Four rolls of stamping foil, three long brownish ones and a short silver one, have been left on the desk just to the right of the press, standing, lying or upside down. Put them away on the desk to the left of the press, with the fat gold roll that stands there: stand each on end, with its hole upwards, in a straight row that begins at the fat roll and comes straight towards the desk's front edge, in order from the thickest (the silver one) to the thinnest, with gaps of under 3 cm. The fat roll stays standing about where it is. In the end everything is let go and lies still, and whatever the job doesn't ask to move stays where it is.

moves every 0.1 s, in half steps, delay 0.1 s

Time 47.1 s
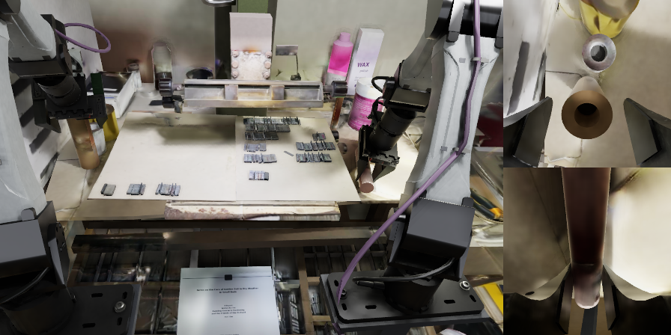C537 R575632416491595530598515484032 L409608425482575564597501526084

L502506492
L501506494
R500482500 L503498490
R500466500 L503492486
R500436500504494497490 L504480480
R499408497506490497490 L508470473
R500398500507488495490 L507466470
R497362496513482493490 L509444462
R495344488512474491490 L512428452
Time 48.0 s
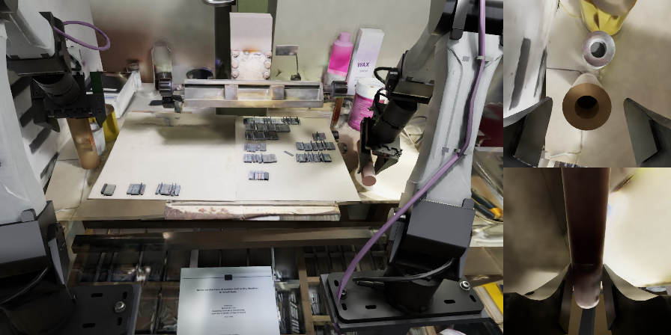C537 R576625418491594533598514487032 L410606423482575564597501526084

R491326479513470489490 L525414438491498488500
R489318474515466490490 L533406431484496475500
R486318467515466490490 L552408430477496467495
R483322461515464490490 L565406435476494460495
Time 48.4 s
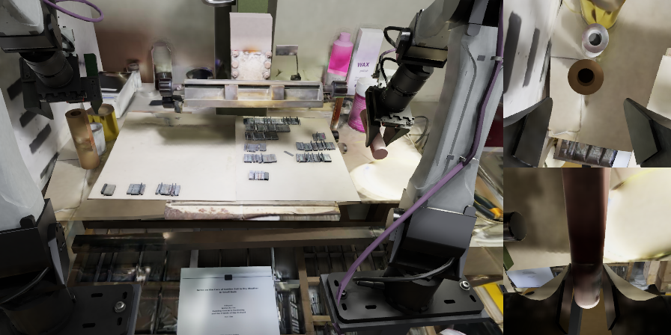C537 R575604417492592539600508500032 L412594418484576562596498527083

R472326451515462490490 L581408435477496458491
R464328444515460490490 L594410433476496457494
R455330437516460491490 L604412431474496456491
R450334434518458492490 L605412432474496456494
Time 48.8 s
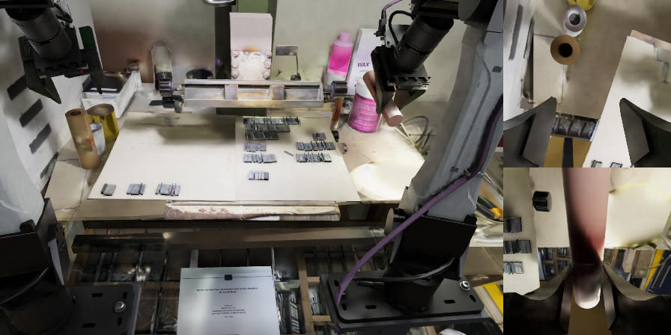C537 R573581414492588546599500516032 L421581413495583556594485530073

R432346424522458494490 L604412429473496458491
R417360418524456493490 L604412427475494459494
R407392420523458495490 L596418429475494462500
R408418427523462496490 L586426431478494465500
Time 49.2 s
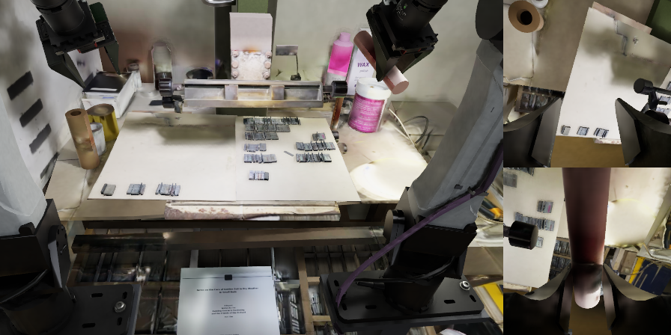C537 R564560407488583555594491534032 L435569408508587548590473533064

R415444431518468496490 L578432436479494468500
R444470444510478499490 L557446445484496475500
R446482448510480499490 L558444447486496476500
R441486450514482499490 L561442447485496474500
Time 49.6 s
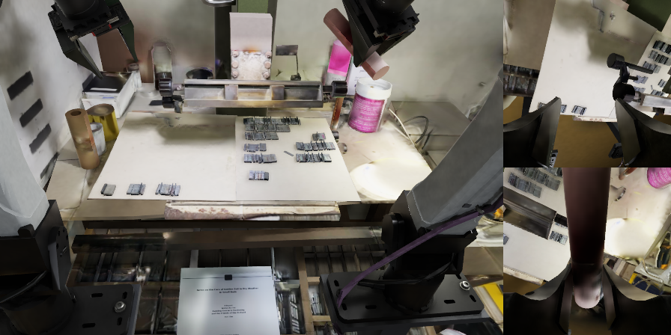C537 R550553400479578559586487549032 L445563404517589542586466537064

R427486446520478497490 L571434445485498474500
R444474465523486499490 L556442451487498477500
R453472474527490501490 L557444449486498476500
R451480478529492502490 L559444446484496475500
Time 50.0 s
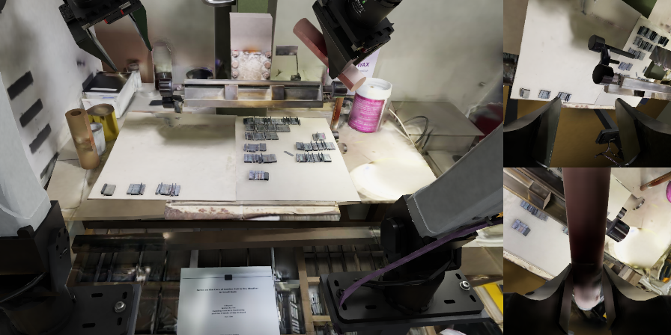C537 R538555393471576558578484560032 L452557401523589539583461540064

R436488472529488502490 L571438445483496473500
R452480479526492503490 L557450449486498476500
R458476486529496505490 L557452449484496475500
R453480486531496506490 L559452446482496474500
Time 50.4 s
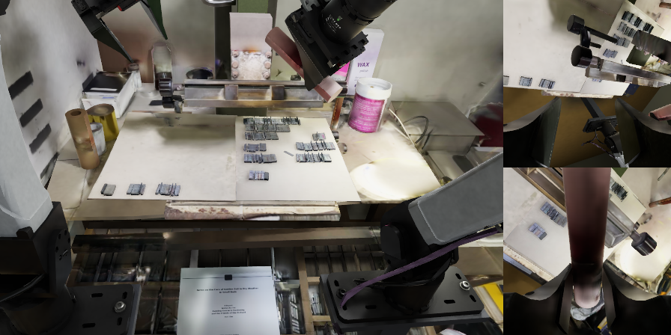C537 R528558388466573559571479567032 L460552399530588536579456542064

R437488477533490507490 L571444445481496472500
R455480487527494508490 L557450449484498475500
R458478493530498512490 L552458451480496473500
R457476495532498513490 L547466451478496474500
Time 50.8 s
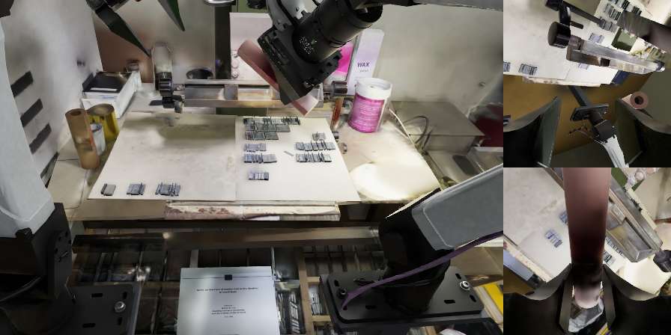C537 R517562383461569561564473572032 L469548396537587532575451545064

R449482486530494512490 L549468452478496474500
R454476489527494513490 L548468453479498475500
R477466504525502513490 L534472462484498480500
R483464507525504513490 L529480463486498483500
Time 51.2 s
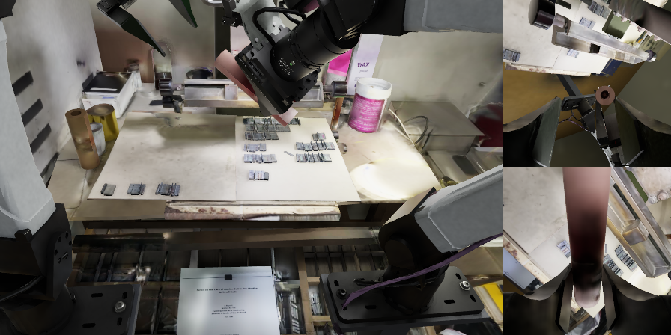C537 R509565379456565562558468575032 L474546393544586528570448549064

R485466503523504512490 L526486464487500486500
R480470498520502513490 L525490463489500487500
R484470500518502512490 L521494461488500489500
R489468503517504514490 L518494462488500489500
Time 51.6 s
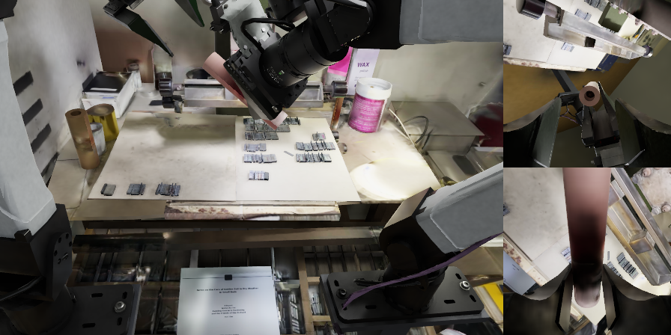C537 R505566378454562564556465575032 L477546392546585525568448552064

R489470503516504513490 L518488467492500489500
R490472501517504511490 L519486469495500488500
R490472501517504511490 L519486469495500488500
R494474503514504512490 L517484473497500489500
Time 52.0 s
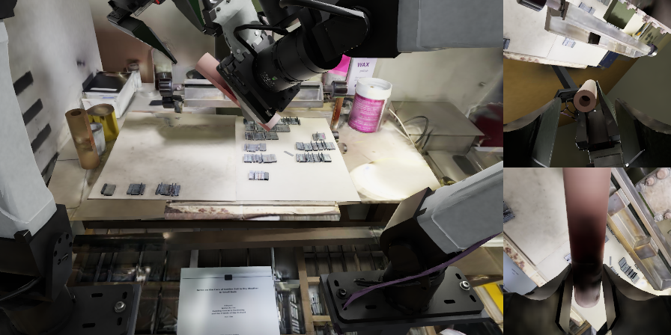C537 R502566377452559565555463575032 L479548390546586522567450554064

R499472506512506511490 L513480475499502490500
R502470508510506510490 L511480476499502490500
R502470508510506510490 L511480476499502490500
R505470507510506510490 L510480478499502490500
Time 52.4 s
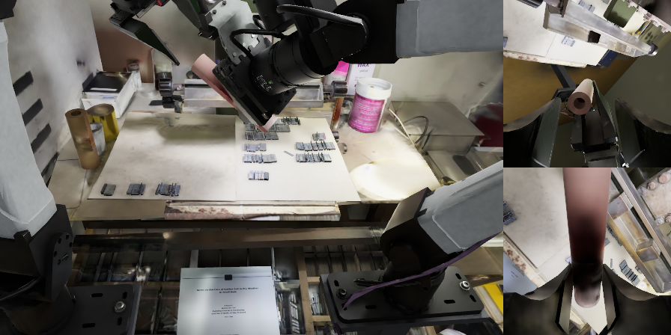C537 R501566377452558566555462574032 L479548390547586522567449554064

R505472507510506510490 L510480478499502490500
R505472507509506509490 L507482479499502493500
R504474505509504509490 L504488484
R503478504507502508490 L502498488
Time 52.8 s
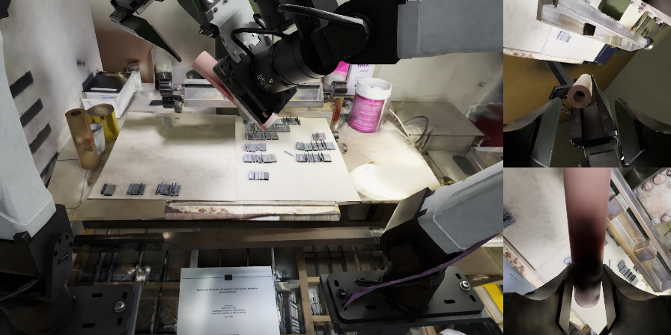C537 R501565378452556568557461573032 L480546388550584523566446553064

R501486503503502506490 L500504491
R502496501 L499506493
L498502495
hold
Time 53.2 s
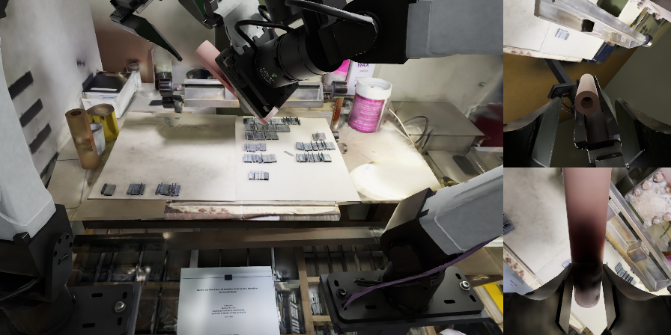C537 R501563378450552569559461571032 L481545388551583523565446553064

L516510488
L532516479501500503500
L546526475
L547526485510498503500
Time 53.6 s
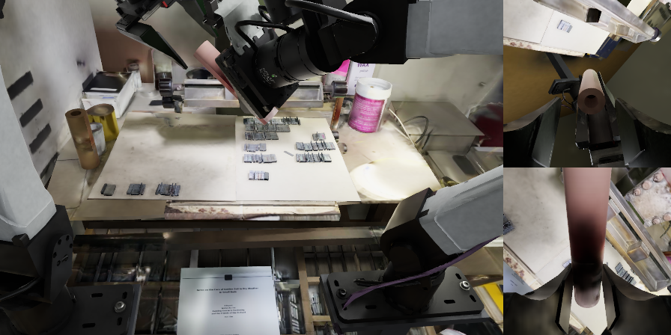C537 R501563378450552569559461571032 L484548383551584517566448554064

L536524506514494503500
L526522519514492503500
L513510530515490501500
L503502531515492501500
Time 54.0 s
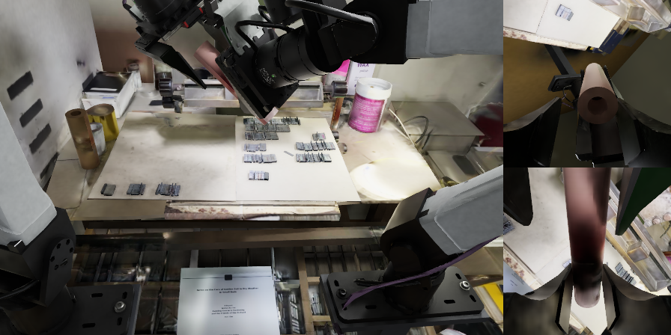C537 R501563378450552569559461571032 L491552378552584515567449554064

L497496530514494503500
L496496528514494503500
L496496525514496503500
L496496525514496503500
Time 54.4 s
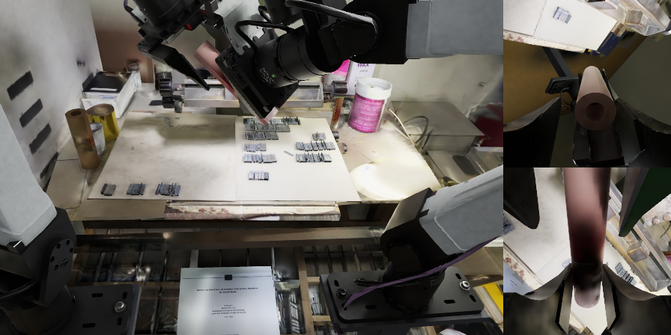C537 R501563378450552569559461571032 L492553379551584517566448555064

L496498520510498503500
L497500514505498503500
L498502508504498502460
L499500506502500501460
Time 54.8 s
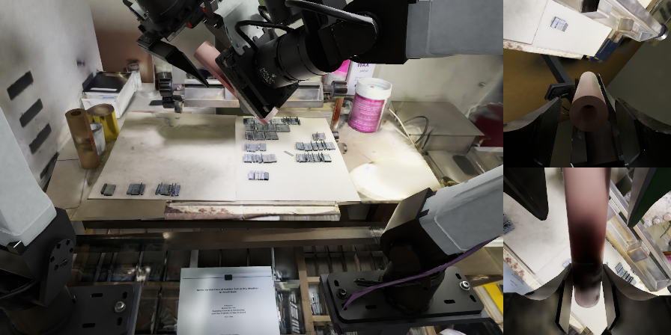C537 R501563378450552569559461571032 L491552381550584522566447553055

L501500503500500500460
L500500500500500500470
L500500500500500500470
L500500500500500500470
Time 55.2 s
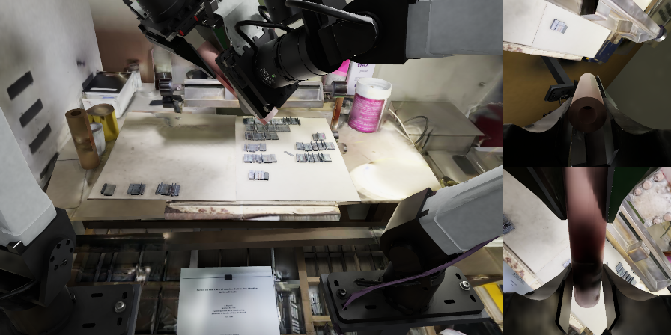C537 R501563378450552569559461571032 L491552381550584523566446553032

R498500499501498498527
R498500499501498498527
R500500500501500498524
hold
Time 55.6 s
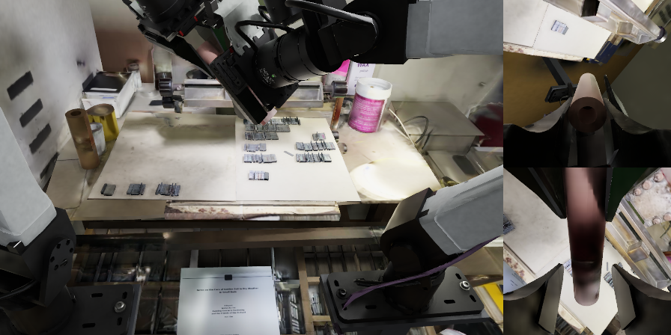C537 R501563378450552569559461571057 L491552382549584523566447553032

hold
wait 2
R513488484 L503500499
R524478468 L502500501
R539468462498504504500 L495506502502500501490
